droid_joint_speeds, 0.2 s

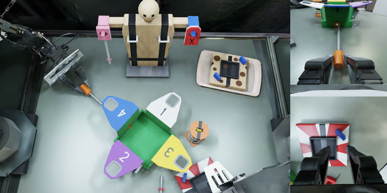R joints 25 4 30 -1 56 -1, -139 -179 63, 1 -1 -100, -89 -46 0, 30. L joints 77 32 33 -57 81 157, 192 236 24, -62 -70 -35, -75 66 1, 21. Camera -176 27 808, 40 0 -92, 2 -100 0

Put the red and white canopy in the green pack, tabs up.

[-0.03, 0.20, -0.12, 0.01, -0.07, -0.11, 0.53, 0.00, 0.00, 0.00, 0.00, 0.00, 0.00, 1.00]
